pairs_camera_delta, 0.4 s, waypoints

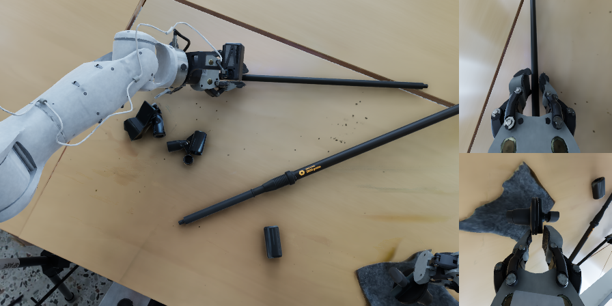R 359 225 774, -51 27 82, -77 -57 -29, 21. L 21 -165 907, 81 0 59, -6 99 8, 16. Camera 876, 0 -22 -98

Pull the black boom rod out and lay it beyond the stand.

R: position x=+0 y=+5 z=+13 rotation rx=-0.2 ry=+0.1 rz=-0.1 grip=-21 | L: position x=+2 y=-1 z=+10 rotation rx=+0.2 ry=+0.2 rz=-0.1 grip=-16
